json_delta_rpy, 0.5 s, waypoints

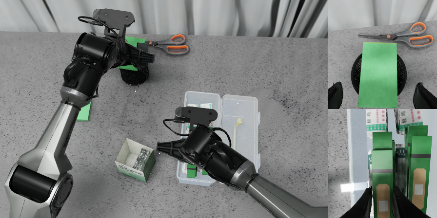R 288 -35 63, 31 1 -95, -7 -100 -4, 19. L 513 137 163, 66 -10 -75, -15 -99 0, 75. Camera 3 5 859, 45 4 -89, 4 -100 -2

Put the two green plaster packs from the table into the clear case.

{"right": {"position": {"x": 2.2, "y": -1.9, "z": -2.7}, "rotation": {"roll": -0.9, "pitch": -0.4, "yaw": -0.1}, "grip": 0.00}, "left": {"position": {"x": -0.2, "y": -0.2, "z": 0.2}, "grip": 0.75}}
